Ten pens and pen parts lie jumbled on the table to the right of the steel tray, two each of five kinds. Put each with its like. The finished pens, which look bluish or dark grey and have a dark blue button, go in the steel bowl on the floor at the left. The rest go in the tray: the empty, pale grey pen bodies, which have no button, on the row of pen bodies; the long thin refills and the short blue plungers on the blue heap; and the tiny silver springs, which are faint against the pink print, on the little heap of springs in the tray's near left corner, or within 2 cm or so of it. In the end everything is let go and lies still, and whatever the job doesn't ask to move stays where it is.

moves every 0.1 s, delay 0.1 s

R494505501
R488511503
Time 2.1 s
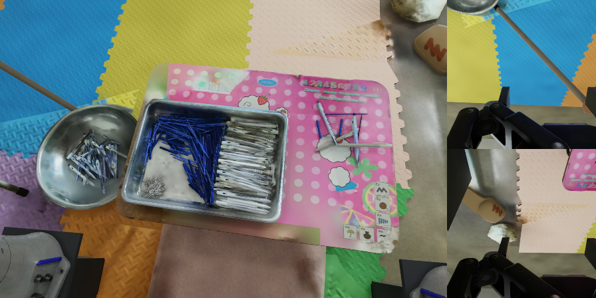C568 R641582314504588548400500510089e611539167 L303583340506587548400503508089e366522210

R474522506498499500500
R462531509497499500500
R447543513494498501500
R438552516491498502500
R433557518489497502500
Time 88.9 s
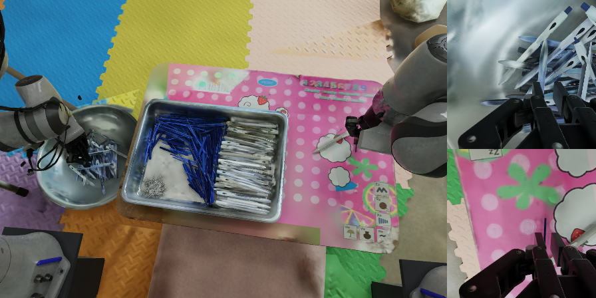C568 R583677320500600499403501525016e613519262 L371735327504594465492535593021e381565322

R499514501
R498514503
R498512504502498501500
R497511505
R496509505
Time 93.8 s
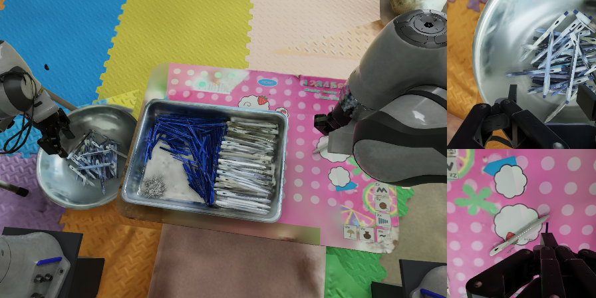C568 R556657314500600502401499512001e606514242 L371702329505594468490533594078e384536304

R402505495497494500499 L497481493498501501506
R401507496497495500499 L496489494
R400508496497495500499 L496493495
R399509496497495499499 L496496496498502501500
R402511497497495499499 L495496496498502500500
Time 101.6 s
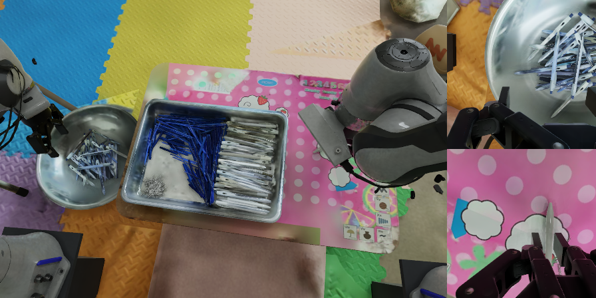C568 R563676318500600500454500589023e605521262 L371696327505594466491534594089e383531298

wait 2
R501499499
R501498499
R501498499
R501498499
R501498499
R501498499
R501498499
R501498499
R501498499
R501498499
R501498499
R501499498
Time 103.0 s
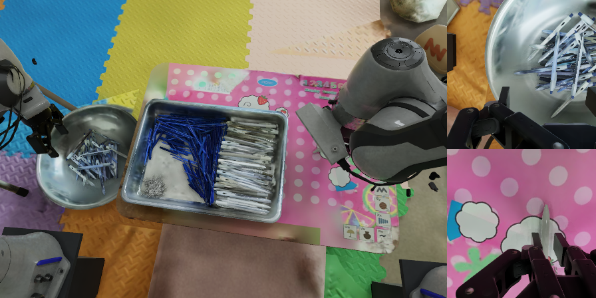C568 R563677319500600500455500589023e604521263 L371696327505594466491534594089e383531298

R502499498
R501500498
hold
hold
hold
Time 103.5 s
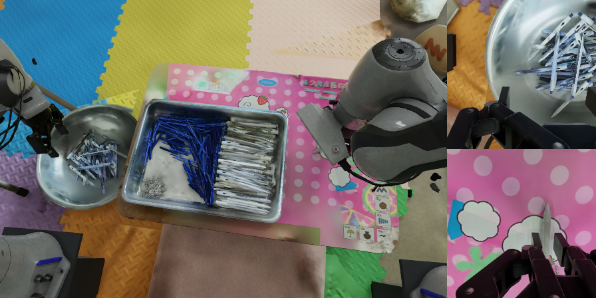C568 R563677318500600500455500589023e604521263 L371696327505594466491534594089e383531298

hold
R499503500500498501500
R499506500501496501500
R499507500501495501500
R499509501500495500500
R499512502500497500500
R499513503
R499514503
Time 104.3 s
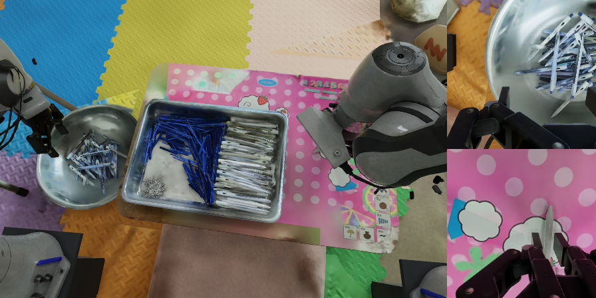C568 R563678318500600501452499588023e604521263 L371696327505594466491534594089e383531298

R498512502
R498510503
R497508503
R498507504
R498506504
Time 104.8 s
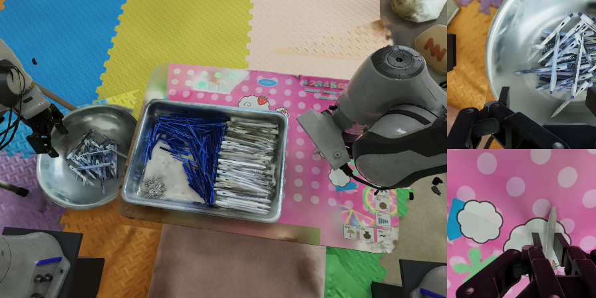C568 R563679318500600501451499587023e604522265 L371696327505594466491534594089e383531298

R498506504
R497505504
R497503503
R498501502
hold
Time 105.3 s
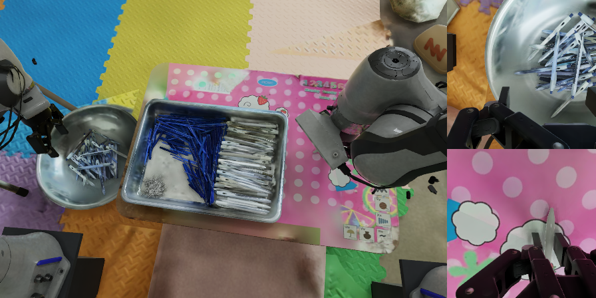C568 R563681318500600501451499587023e603523266 L371696327505594466491534594089e383531298

hold
hold
R501499499500500500477
R501499499500500500477
R501499499500500500481
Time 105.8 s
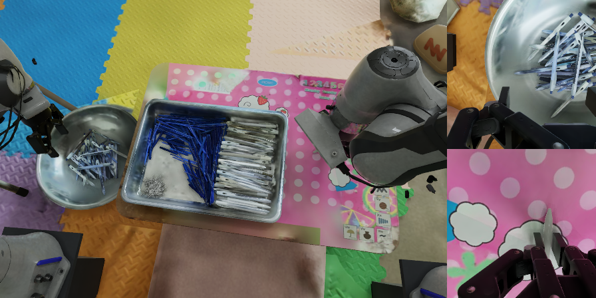C568 R562681319500600501451499587014e603523266 L371696327505594466491534594089e383531298

R501499499500500500491
R501499499500500500491
R501499499500500500491
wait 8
R501491499
R501482499
R500466498499499500491
R499453497499497500491
R495449494499486499491
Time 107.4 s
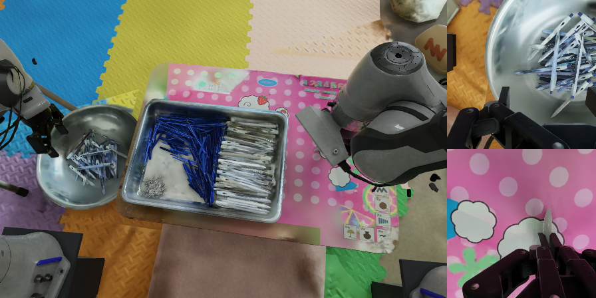C568 R562677319499600501451499587009e604522263 L371696327505594466491534594089e383531298

R492451491499476499491
R487460486499466499491
R484469484499461500491
R480478482498458500491
R477484482498457500491
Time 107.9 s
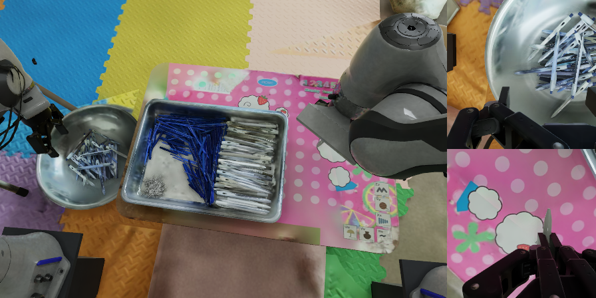C568 R557662318500600502425498567009e606516249 L371696327505594466491534594089e383531298

R473490482498457500491
R470493481498457500491
R467496481497456500491
R466497483497456499491
R465497485497456499491
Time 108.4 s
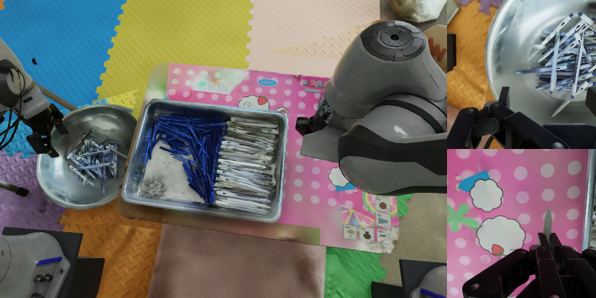C568 R549659311500600502402499519009e605515245 L371696327505594466491534594089e383531298

R464497486497456499491
R463499487498455499491
R463501488498455499491
R463502488497455499491
R463502488497455499491
